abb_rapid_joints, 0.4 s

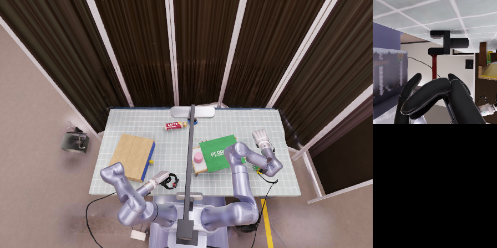R joints 96 -84 -96 -107 -30 87 39, 438 -406 230, -3 17 -98, 98 20 0, 0, tips -23 96 97, -46 101 126, -43 80 79, -55 82 65, -70 76 55. L joints -47 -94 35 -101 72 86 -11, 205 98 74, -36 -88 -30, 92 -38 0, 45, tips 28 88 119, 51 121 139, 44 69 83, 55 73 67, 70 70 57. Camera -106 -2 1348, 51 3 -86, 4 -100 -1
T_ROB_R: MoveAbsJ [96.2,-83.9,-96.1,-106.6,-30.0,86.9,39.0], vmax, fine, tool0;
T_ROB_R: g_MoveTo 0.0;
T_ROB_R: Set_thumb [-23.2,95.8,97.5];
T_ROB_R: Set_index [-46.1,100.6,126.2];
T_ROB_R: Set_middle [-42.5,79.6,79.0];
T_ROB_R: Set_ring [-55.0,81.6,65.1];
T_ROB_R: Set_little [-70.4,76.5,54.6];
T_ROB_L: MoveAbsJ [-47.0,-93.8,34.8,-100.8,72.4,85.6,-11.3], vmax, fine, tool0;
T_ROB_L: g_MoveTo 44.5;
T_ROB_L: Set_thumb [28.4,88.0,119.2];
T_ROB_L: Set_index [51.0,120.8,138.8];
T_ROB_L: Set_middle [44.2,69.3,82.8];
T_ROB_L: Set_ring [55.0,72.7,66.6];
T_ROB_L: Set_little [70.5,70.4,56.9];

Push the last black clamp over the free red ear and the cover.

T_ROB_R: Set_thumb [-23.3,95.8,97.8];
T_ROB_R: Set_index [-46.0,100.4,126.0];
T_ROB_R: Set_little [-70.3,76.5,54.5];
T_ROB_L: MoveAbsJ [-46.3,-96.0,34.2,-99.0,71.4,85.0,-10.6], vmax, fine, tool0;
T_ROB_L: g_MoveTo 42.4;
T_ROB_L: Set_thumb [28.4,87.9,119.4];
T_ROB_L: Set_index [51.0,120.9,138.8];
